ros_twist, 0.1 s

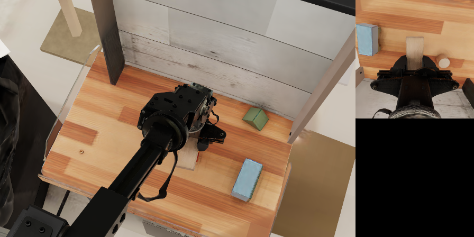R 293 -34 94, 4 -2 -100, -11 99 -2, 29. Camera 69 -92 782, 34 12 -93, 34 -94 0

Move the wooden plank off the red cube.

twist: {linear: {x: -0.005, y: 0.031, z: 0.015}, angular: {x: 0.02, y: -0.11, z: 0.03}}
gripper: {position: 0.000}
